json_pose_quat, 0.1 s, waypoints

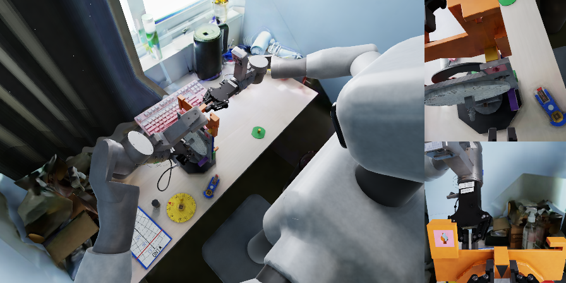R 431 -45 264, -2 100 2, 100 2 0, 16. L 375 80 212, 6 -60 -80, -97 14 -18, 11. Camera 91 256 798, 37 -36 -85, -69 -72 0
{"right": {"position": [0.431, -0.045, 0.264], "rotation": [0.509, -0.490, -0.502, -0.499], "gripper": 0.016}, "left": {"position": [0.375, 0.080, 0.212], "rotation": [0.174, 0.599, -0.735, 0.266], "gripper": 0.011}}

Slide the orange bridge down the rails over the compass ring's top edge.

{"right": {"position": [0.433, -0.044, 0.260], "rotation": [0.509, -0.493, -0.503, -0.495], "gripper": 0.000}, "left": {"position": [0.375, 0.081, 0.212], "rotation": [0.174, 0.600, -0.734, 0.266]}}
